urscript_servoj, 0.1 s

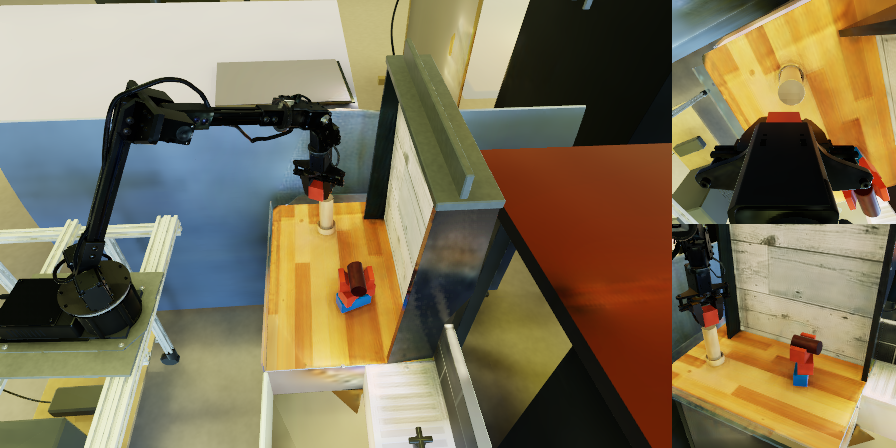R joints 35 31 -13 2 71 -35, 329 234 128, -3 0 -100, 93 -36 -3, 29. Camera 343 -379 666, 2 70 -72, 100 -3 1
servoj([0.6122, 0.5440, -0.2189, 0.0352, 1.2371, -0.6103])
rq_move(124)

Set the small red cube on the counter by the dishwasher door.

servoj([0.5390, 0.4290, -0.0308, 0.0388, 1.1320, -0.6558])
rq_move(255)
